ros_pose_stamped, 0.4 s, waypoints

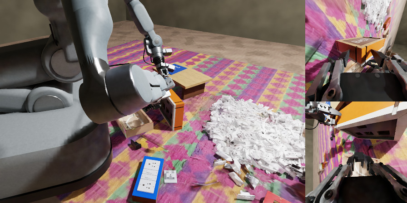R 276 22 123, 22 66 -72, 26 -75 -61, 28. L 394 130 140, 0 -71 -70, -1 -70 71, 64. Camera -5 -793 663, 28 81 -51, 95 -32 0
right_pose: {position: {x: 0.2760, y: 0.0222, z: 0.1229}, orientation: {x: -0.923, y: -0.084, z: -0.150, w: 0.345}}
right_gripper: {position: 0.0282}
left_pose: {position: {x: 0.3936, y: 0.1301, z: 0.1399}, orientation: {x: 0.922, y: -0.004, z: 0.002, w: 0.387}}
left_gripper: {position: 0.0641}

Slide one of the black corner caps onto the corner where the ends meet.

right_pose: {position: {x: 0.2782, y: 0.0319, z: 0.1271}, orientation: {x: -0.897, y: -0.178, z: -0.201, w: 0.350}}
right_gripper: {position: 0.0000}
left_pose: {position: {x: 0.3899, y: 0.1323, z: 0.1350}, orientation: {x: 0.925, y: -0.003, z: -0.001, w: 0.381}}
left_gripper: {position: 0.0576}
